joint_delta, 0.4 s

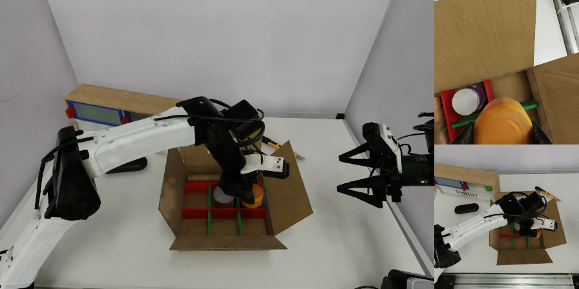R joints -11 56 58 -72 -64 -69, 190 -279 274, 30 85 -42, -94 33 0, 85. L joints -61 134 135 -67 18 38, 217 -102 168, -8 -49 -87, -98 22 -3, 52. Camera -183 -18 678, 74 0 -67, 2 -100 2

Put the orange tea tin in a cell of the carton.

R500500500500500500501 L482523475563512478484
